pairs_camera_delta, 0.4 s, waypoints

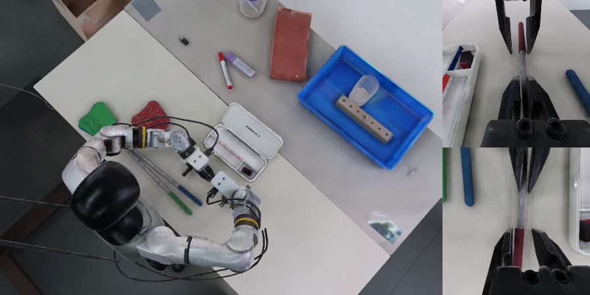R 21 143 1412, -29 -2 96, 66 -73 18, 24. L -28 101 1424, 63 73 26, -71 68 -17, 7. Camera 1431, 1 -25 -97

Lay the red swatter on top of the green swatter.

R: position x=+10 y=+6 z=-11 rotation rx=-2.1 ry=+1.8 rz=+1.5 grip=+1 | L: position x=-4 y=-5 z=+5 rotation rx=+1.4 ry=-2.7 rz=-0.5 grip=-6
